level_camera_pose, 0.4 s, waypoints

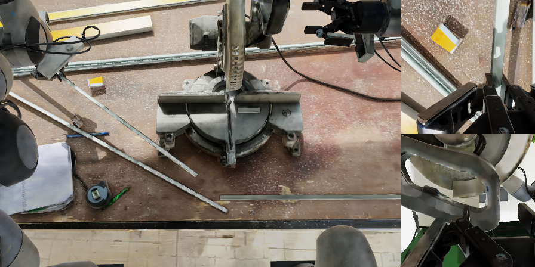R 241 677 562, -100 0 0, 0 0 -100, 65. L -441 972 588, 0 100 -1, -60 -1 -80, 13. Camera 1097, 0 93 38, 100 0 0
R560669391400500500500500400065 L390743397500600499440499420013

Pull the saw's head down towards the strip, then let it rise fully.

R552669390400500500500500400064 L389743385500600499471500404000
